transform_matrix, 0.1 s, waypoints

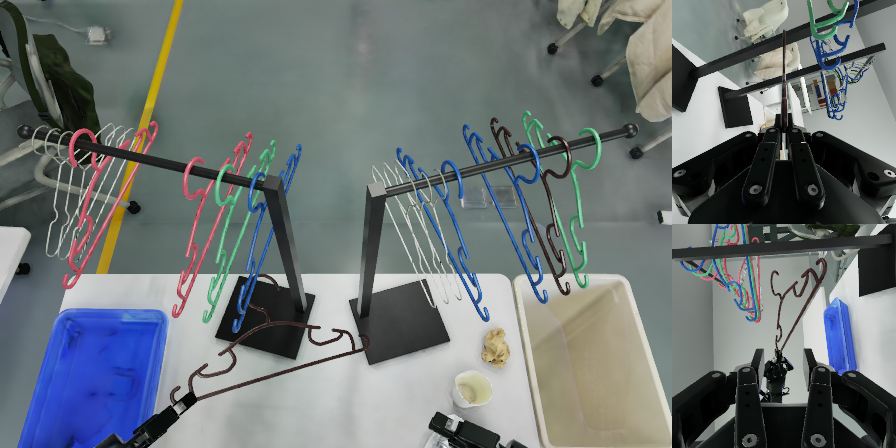R 259 -185 336, 48 88 -5, -8 -1 -100, 39. L 287 243 348, 69 -71 -15, -13 -33 94, 6. Camera 159 -25 1223, 48 2 -88, 2 -100 -1
right matrix: 0.874 -0.083 0.480 0.259 -0.482 -0.009 0.876 -0.185 -0.068 -0.997 -0.047 0.336; gripper: 0.039
left matrix: 0.709 -0.133 0.693 0.287 0.628 -0.328 -0.706 0.243 0.321 0.935 -0.149 0.348; gripper: 0.006

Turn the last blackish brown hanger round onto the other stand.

right matrix: 0.874 -0.085 0.479 0.259 -0.481 -0.012 0.876 -0.186 -0.069 -0.996 -0.051 0.336; gripper: 0.040
left matrix: 0.552 -0.183 0.813 0.285 0.623 -0.557 -0.549 0.291 0.554 0.810 -0.193 0.351; gripper: 0.000
